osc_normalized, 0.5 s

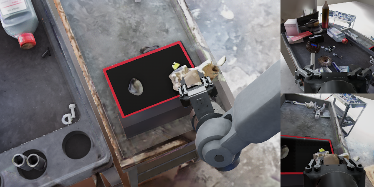R 424 -177 -101, 75 -7 -65, 12 -96 24, 39. L 291 455 174, 73 -33 -59, -38 -92 5, 102. Camera 79 25 865, 31 -6 -95, -18 -98 0

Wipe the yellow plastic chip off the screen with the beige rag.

[0.056, 0.011, -0.006, 0.001, 0.001, -0.003, 1.00, 0.000, 0.000, 0.000, 0.000, 0.000, 0.000, -1.00]
